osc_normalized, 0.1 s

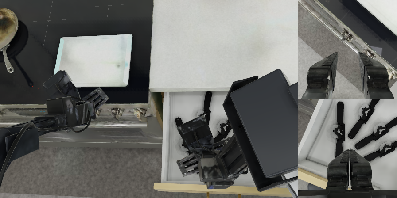R 132 -83 54, 49 -10 -87, -7 -99 8, 0. L 383 168 84, 48 11 -87, 25 -97 2, 34. Camera 2 3 850, 39 -2 -92, -42 -90 -16

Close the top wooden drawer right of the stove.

[-0.047, 0.013, -0.004, 0.000, 0.000, 0.000, 1.00, 0.000, 0.000, 0.000, 0.000, 0.000, 0.000, -0.04]
